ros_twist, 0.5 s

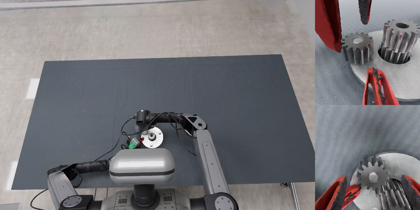R 407 35 55, 6 2 -100, 33 -94 0, 58. L 359 52 15, 66 -68 -31, -72 -69 -2, 0. Camera 74 -44 1205, 40 0 -92, -3 -100 -1

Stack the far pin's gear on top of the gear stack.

right_twist: {linear: {x: 0.001, y: 0.001, z: -0.034}, angular: {x: 0.00, y: 0.00, z: 0.00}}
right_gripper: {position: 0.058}
left_twist: {linear: {x: 0.000, y: 0.000, z: 0.000}, angular: {x: 0.00, y: 0.00, z: 0.00}}
left_gripper: {position: 0.000}
